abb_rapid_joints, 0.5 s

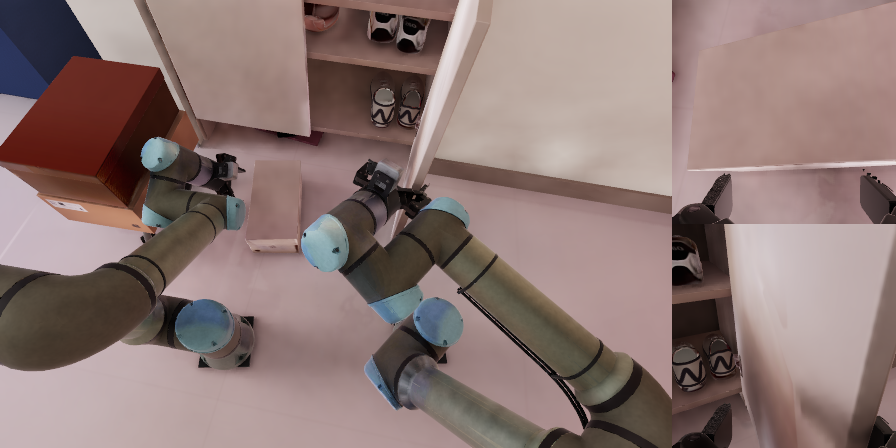R joints 134 -131 126 -103 -154 251, 248 -177 436, 71 -56 -43, -61 -79 0, 87. L joints 79 -102 139 -151 -108 -100, 419 242 155, 32 -38 -87, -94 1 -34, 88. Camera -189 -9 1041, 48 -3 -88, -2 -100 2
T_ROB_R: MoveAbsJ [134.2,-130.9,126.2,-103.1,-153.6,251.4], vmax, fine, tool0;
T_ROB_R: g_MoveTo 87.4;
T_ROB_L: MoveAbsJ [79.4,-102.0,139.1,-151.3,-108.0,-99.6], vmax, fine, tool0;
T_ROB_L: g_MoveTo 87.6;

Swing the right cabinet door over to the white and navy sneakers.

T_ROB_R: MoveAbsJ [142.3,-118.6,123.6,-120.1,-152.6,243.5], vmax, fine, tool0;
T_ROB_R: g_MoveTo 87.6;
